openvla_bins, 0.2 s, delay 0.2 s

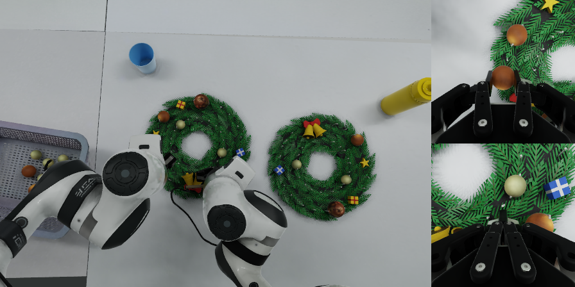R 6 73 833, -5 -21 98, 100 -5 4, 0. L -156 90 765, -5 13 99, 68 -72 13, 34. Camera 867, 1 -15 -99

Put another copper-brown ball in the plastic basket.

128 128 128 128 128 128 1 128 128 128 127 127 128 98
